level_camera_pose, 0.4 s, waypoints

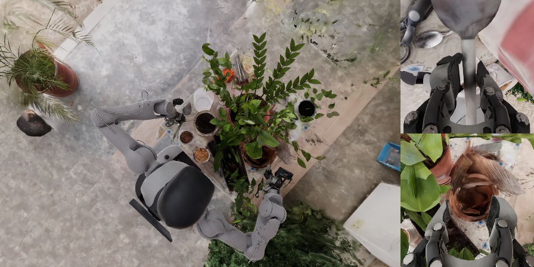R 405 995 -146, 29 62 73, 89 9 -44, 58. L -117 1262 147, 38 91 -18, 90 -41 -12, 18. Camera 1388, 0 100 4, 100 0 0
R601749213529562573589509456058 L471816287538591482590459488018

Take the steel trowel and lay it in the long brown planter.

R567736222502573568579541454056 L467774288570571488571430506000
